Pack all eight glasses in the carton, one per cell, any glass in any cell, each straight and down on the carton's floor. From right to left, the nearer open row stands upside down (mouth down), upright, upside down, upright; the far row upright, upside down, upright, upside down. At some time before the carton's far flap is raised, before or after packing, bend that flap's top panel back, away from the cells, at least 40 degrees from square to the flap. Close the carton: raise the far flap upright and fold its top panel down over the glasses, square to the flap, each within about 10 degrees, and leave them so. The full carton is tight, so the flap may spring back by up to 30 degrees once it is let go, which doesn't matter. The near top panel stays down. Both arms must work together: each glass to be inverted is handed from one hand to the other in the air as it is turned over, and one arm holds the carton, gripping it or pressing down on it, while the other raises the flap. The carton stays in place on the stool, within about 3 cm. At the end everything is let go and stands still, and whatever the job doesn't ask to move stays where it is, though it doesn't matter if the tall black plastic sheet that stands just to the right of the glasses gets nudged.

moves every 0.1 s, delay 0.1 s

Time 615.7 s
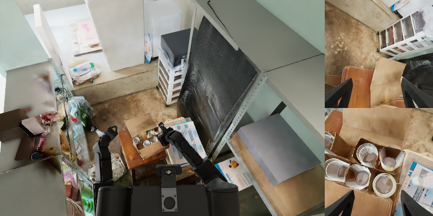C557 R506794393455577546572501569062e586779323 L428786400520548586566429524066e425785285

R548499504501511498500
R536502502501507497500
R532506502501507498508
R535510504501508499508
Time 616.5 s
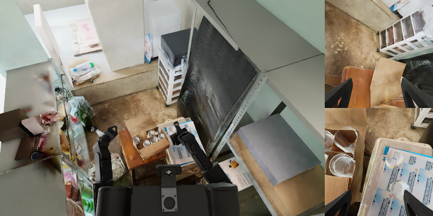C557 R527796397464575555585502553069e596779314 L428786400520548586566429524066e425785285

R535537503498505496500
R531531501497504496500
R525525503498503497500
R520521504500503498500
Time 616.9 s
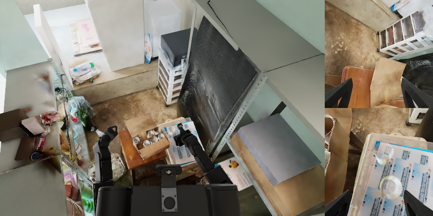C557 R534805399467575557587501549069e598779311 L428786400520548586566429524066e425785285

R521525502499503497500
R521524500498502496500
R518516500498502496500
R515512501499501497500
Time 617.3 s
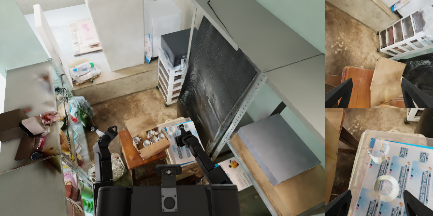C557 R536811400468576557588502547069e599780310 L428786400520548586566429524066e425785285

R511511502
R511513502
R510513502
R507511502
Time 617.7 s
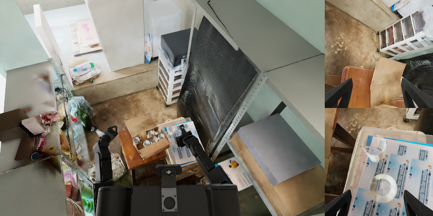C557 R538814401469576557589501546069e599779310 L428786400520548586566429524066e425785285

R506511502
R505509503
R506506502
R505503501
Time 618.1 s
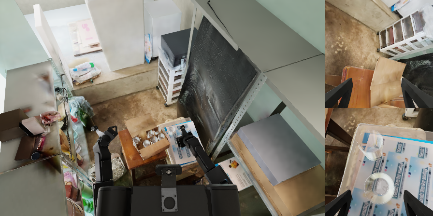C557 R539817401470576557589501546069e599779310 L428786400520548586566429524066e425785285

R504501501
R504501501
R504501501
R503501500
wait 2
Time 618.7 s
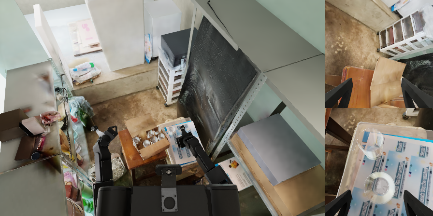C557 R539818401470577557589501546069e599779310 L428786400520548586566429524066e425785285

hold
hold
R502500501
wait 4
R502506500
R501511499
R501512497
R499510499
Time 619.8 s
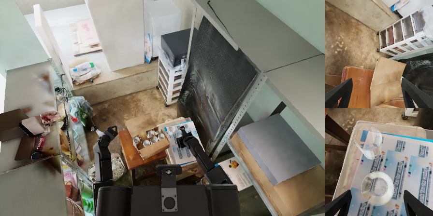C557 R540820401470576557589500546069e599779310 L428786400520548586566429524066e425785285

R497507503
R497506503
R494503505
R492501507
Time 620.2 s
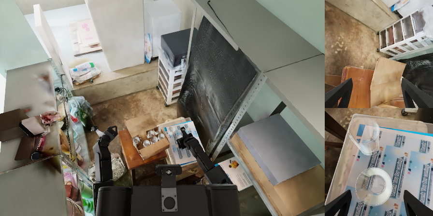C557 R541823401471578556589500546069e599779310 L428786400520548586566429524066e425785285

R492502507
R491502505
R490501504
R488498504
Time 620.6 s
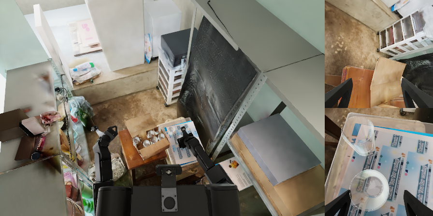C557 R542825403473578557589498545069e599779312 L428786400520548586566429524066e425785285

R487497503
R488496503
R488497502
R488496502
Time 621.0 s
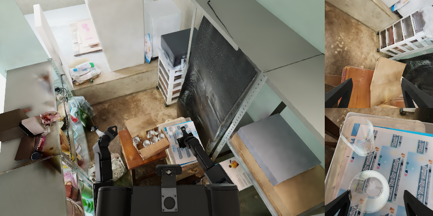C557 R542825404472578557589498545069e598779312 L428786400520548586566429524066e425785285

R490497502
R495498501
hold
hold
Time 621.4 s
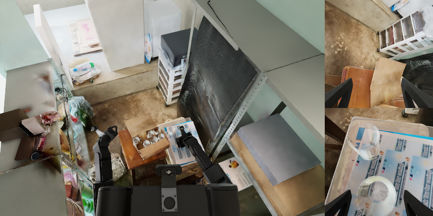C557 R539824404471577557589500546070e597779313 L428786400520548586566429524066e425785285

hold
R499500500500500500470
R499500500500500500470
R499500500500500500481
R500500500500500500492
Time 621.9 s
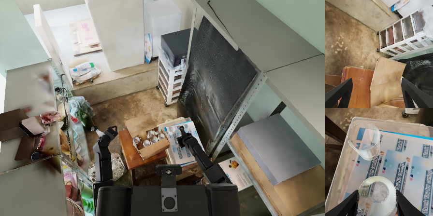C557 R539824404471577557589500546049e597779313 L428786400520548586566429524066e425785285

R500500500500500500491
R500500500500500500491
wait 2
R500495500
R500490500
R500475501
R500462502
R500448504504499501490
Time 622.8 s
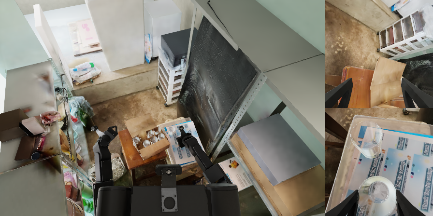C557 R538822403472579555589500546049e597779313 L428786400520548586566429524066e425785285

R502443506504500501490
R497439507505493499490
R491439506505487496490
R487440505505484494490
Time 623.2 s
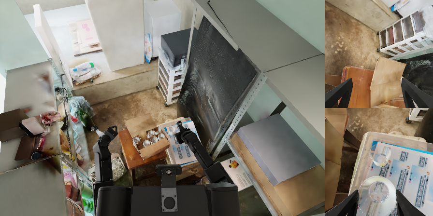C557 R534804403469579553585498552049e598777317 L428786400520548586566429524066e425785285

R479444502505482494490
R474462500504484494490
R472475500504487495490
R471486497502488496490
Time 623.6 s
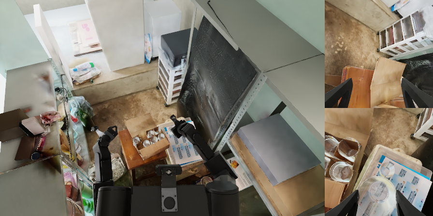C557 R525786404464579550571488569049e598771328 L428786400520548586566429524066e425785285

R465491497501488497490
R461493499501489498490e484489525
R461496500500490497490e483488526
R478499499500494498490
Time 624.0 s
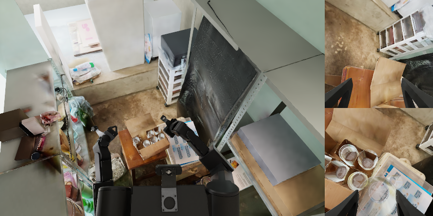C557 R512783402461580546559483579049e593768336 L428786400520548586566429524066e425785285

R476499499500494499490
R472501498500491497490
R461498499500489496490
R474495501500494498490
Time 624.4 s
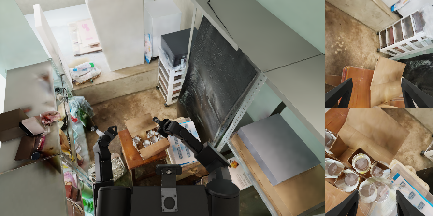C557 R501783401459581542549481585049e587765342 L428786400520548586566429524066e425785285

R477497501500494498490e488487517
R475502500500492496490e486484519
R466499500501490496490
R473496500500494499490
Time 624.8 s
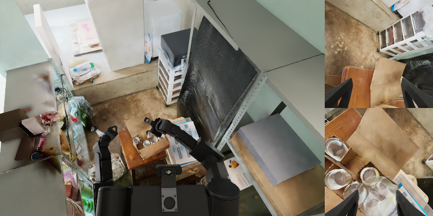C557 R490782401459583539538477589049e580761349 L428786400520548586566429524066e425785285

R479500498500495498490
R484503499500495498490
R481502500500495498490
R482499500500496499490e488488511
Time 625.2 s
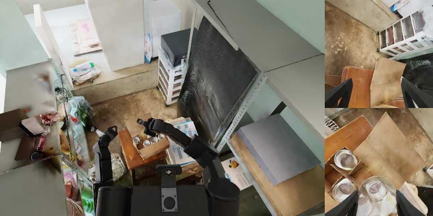C557 R481782400458583536530476592049e573758353 L428786400520548586566429524066e425785285

R488499500500497499490e493489510
R495503500
R496506499
R496508497
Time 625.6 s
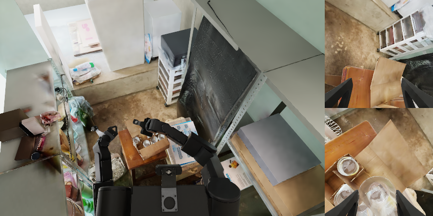C557 R477783400458584535526474593049e570755355 L428786400520548586566429524066e425785285

R496508495
R497510495
R497510496
R498509496
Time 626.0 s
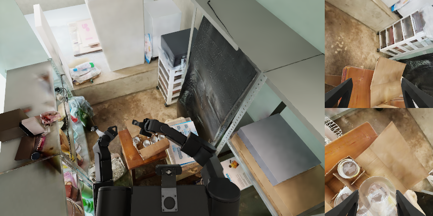C557 R475783400458583536526474593049e569755355 L428786400520548586566429524066e425785285

R499508495
R500507495
R500507495
R500507495
R499507495
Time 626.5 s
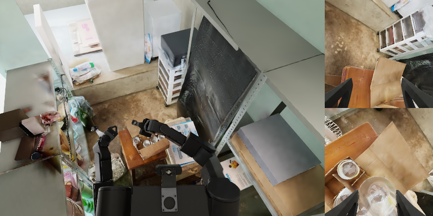C557 R475784400458583536526474593049e568755355 L428786400520548586566429524066e425785285

R500505496
R500502499
hold
hold
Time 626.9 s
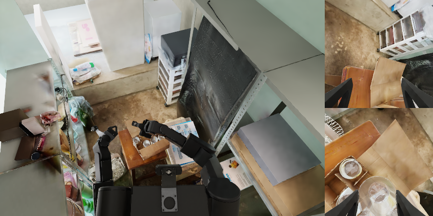C557 R475786399458584535526475593049e568756354 L428786400520548586566429524066e425785285

R498504498499502500490
R495508496499505500490
R493511492499502500490
R493512489
R498510494
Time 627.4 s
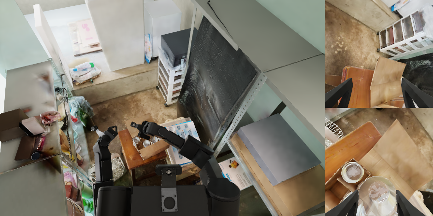C557 R473788397458584536530476592049e566758353 L428786400520548586566429524066e425785285

R498508496499499500490
R497507496499498500490
R496506496
R496506495500498500490
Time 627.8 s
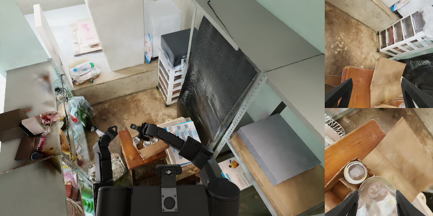C557 R472790396458584535529476593049e566759352 L428786400520548586566429524066e425785285

R496506494e500499500
R498507497500501500490
R500507499499502500490
R502508501499502501490
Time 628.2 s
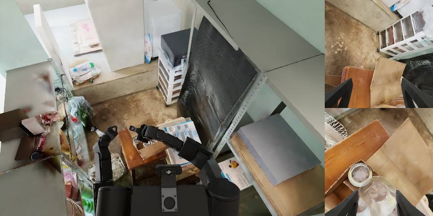C557 R471792394457584535528476593049e566759352 L428786400520548586566429524066e425785285

R501509500498502501490
R502507500
R501504499
hold
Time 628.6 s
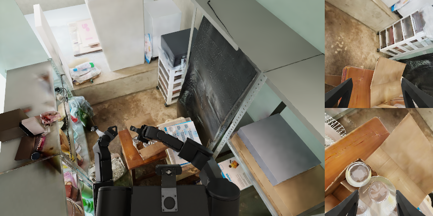C557 R471795395458584535530477593049e566760351 L428786400520548586566429524066e425785285

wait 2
R502500499499503501490
R504500499499505503490
R504500499500506504490
R506498500501508504490
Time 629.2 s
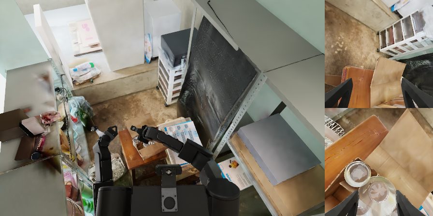C557 R472796395458584536535479591049e566762350 L428786400520548586566429524066e425785285

R507498501500509504490
R507498502500508504490
R506498503500508505490
R505500503499508505490
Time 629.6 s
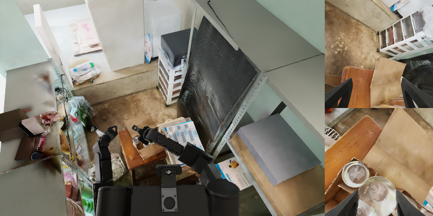C557 R473797395458582540546481587049e566766347 L428786400520548586566429524066e425785285

R504501503499507505490
R502501504499506505490
R501502503499506505490
R501503503498505505490
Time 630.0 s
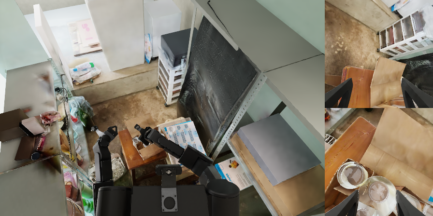C557 R474798395457580542555486582049e566769343 L428786400520548586566429524066e425785285

R501504503498504505490
R502504504498505504490
R502505503497504503490
R500505502498503503490e501500500
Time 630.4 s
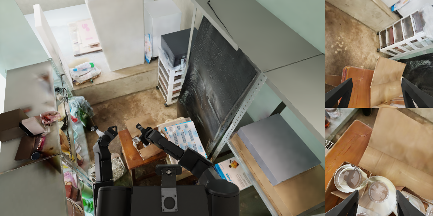C557 R474800396455578543560491579049e566771341 L428786400520548586566429524066e425785285

R501505503498503504490e502499501
R502506502498502502490
R504505501
R503503501
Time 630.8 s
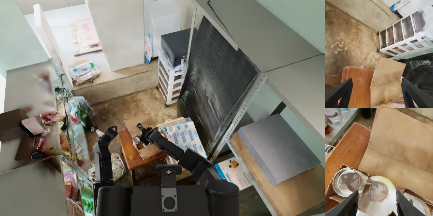C557 R474801397453577543564495577049e566771341 L428786400520548586566429524066e425785285

R502502500499500500514
R502502500499500500514
R503502500499500500511
R503502501
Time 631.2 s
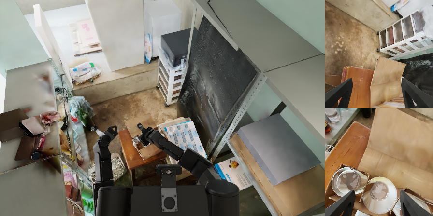C557 R474801397453577543564496577060e566771341 L428786400520548586566429524066e425785285

R503501501
R504501502
R503501501
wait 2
R505484502500501500500
R511469504500502500500
R522470509502504502500
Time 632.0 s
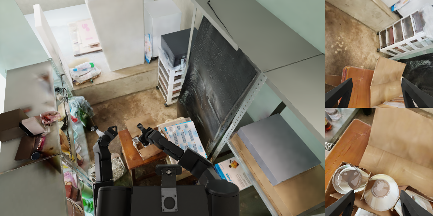C557 R475801395454579540564498577060e567771341 L428786400520548586566429524066e425785285

R535479517504506503500
R544490519503507501500
R544493516502507500500
R540492513501507501500
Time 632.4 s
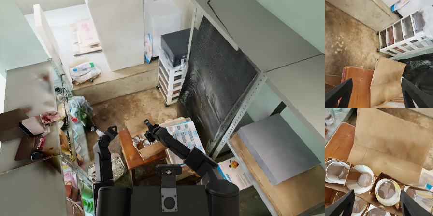C557 R486795400456578545569498572060e574770340 L428786400520548586566429524066e425785285

R539492512501507501500
R541496512501507501500
R541499510500507501500
R541500509500506500500
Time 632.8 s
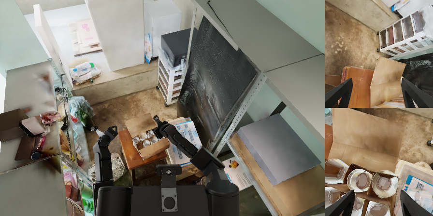C557 R500793406459577549575498566060e583769338 L428786400520548586566429524066e425785285

R539506510501506500510
R537512511501505501510
R536520509499505500506
R536527510499505499500
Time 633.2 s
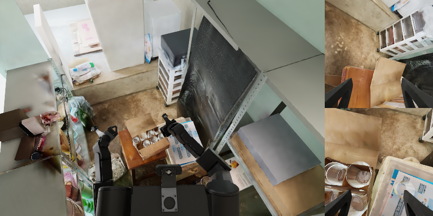C557 R512795410460575552579499561069e591769336 L428786400520548586566429524066e425785285

R535531510499505499500
R532533508498504498500
R524523505498503498500
R520520505499503499500
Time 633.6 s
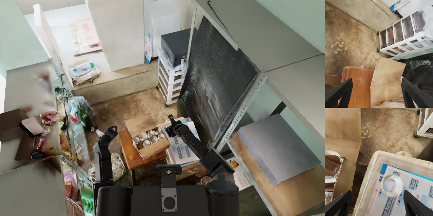C557 R521805414463576554582499558069e594769333 L428786400520548586566429524066e425785285

R516517506
R518521504498503499500
R517519503498503498500
R512515503
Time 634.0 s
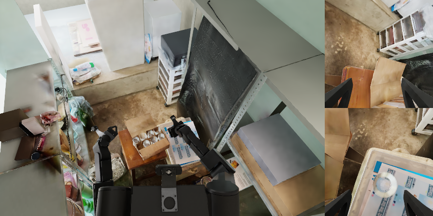C557 R524810416463576554583500556069e595769333 L428786400520548586566429524066e425785285

R508513502
R505511502
R502510501
R500509502
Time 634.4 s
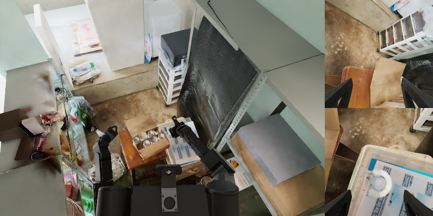C557 R527814417465576554583499555069e595769333 L428786400520548586566429524066e425785285

R500509502
R499507502
R496503501
R494500500
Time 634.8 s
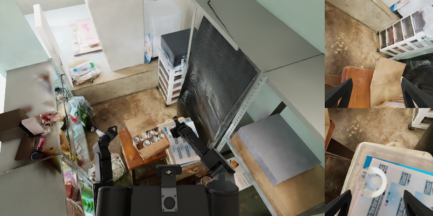C557 R529817418466577554584499554069e595769333 L428786400520548586566429524066e425785285

R493498500
R492498500
R494498500
R496499500
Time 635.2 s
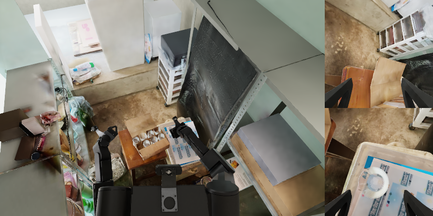C557 R528818418466577554584500554069e594769333 L428786400520548586566429524066e425785285

hold
hold
hold
R498502501
R496505502
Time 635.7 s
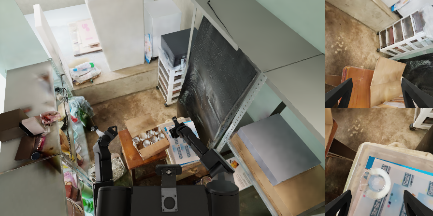C557 R527818418465577554584499555069e594769333 L428786400520548586566429524066e425785285

R496509502
R497510501
R499509503
R499508505
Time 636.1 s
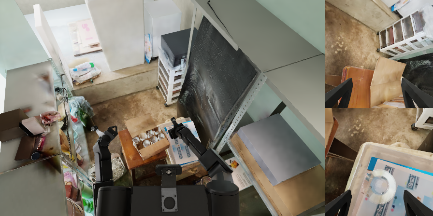C557 R525821418465577554584500555069e592770334 L428786400520548586566429524066e425785285

R500506505
R500503507
R500501509
R499501509
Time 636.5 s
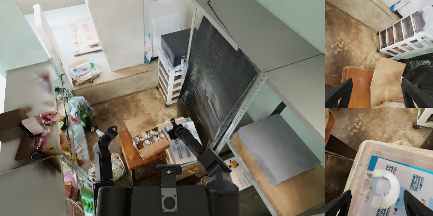C557 R525824418465577553584500555069e590770334 L428786400520548586566429524066e425785285

R499501507
R500501506
R501499506
R501497506
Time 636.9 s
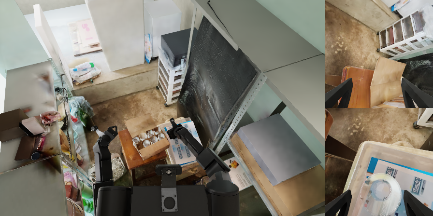C557 R524825419465577553584500555069e589770335 L428786400520548586566429524066e425785285

R501496505
R501496505
R501496504
R501496504
R501497504
R501498502
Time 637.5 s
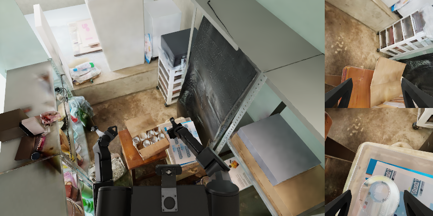C557 R524825420465577554584500555069e589770336 L428786400520548586566429524066e425785285

hold
hold
hold
R500500500500500501470
R500500500500500501470
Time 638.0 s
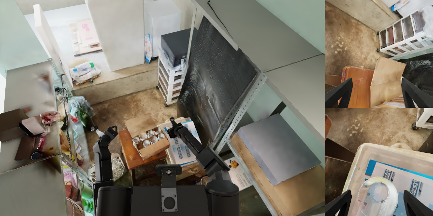C557 R524824421465577554584499555064e589769336 L428786400520548586566429524066e425785285

R501501500500500500481
R501501500500500500491
R501500500500500500491
R501501500500500500491
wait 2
R501495500
R501490500
R501476501
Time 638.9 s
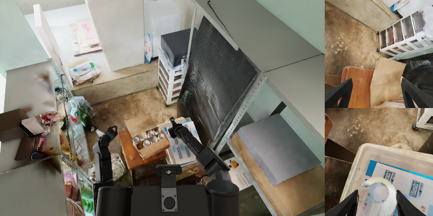C557 R524824421465577553583500555049e589769336 L428786400520548586566429524066e425785285

R500462501
R499448503503499502490
R505441506503500502490
R503434506505495500490
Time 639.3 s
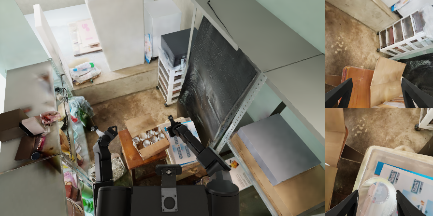C557 R521814418465579551583500556049e590768337 L428786400520548586566429524066e425785285

R496429502507489500490
R488431496508486499490
R483437491507486499490
R475460484506488499490
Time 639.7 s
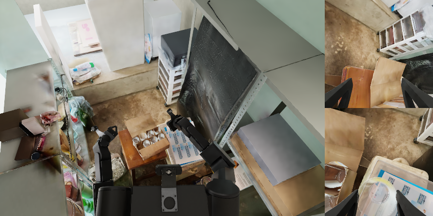C557 R518791418459577549574496567049e595763340 L428786400520548586566429524066e425785285

R471479481505490499490
R468494476503491498490
R477496483502494499490
R470495480502493501490
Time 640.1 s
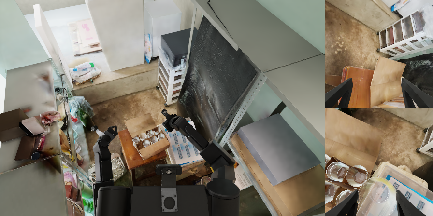C557 R510784412456575549566491575049e594761343 L428786400520548586566429524066e425785285

R468496478502492500490
R462497474502491500490
R471496480501493501490
R472496480501494500490
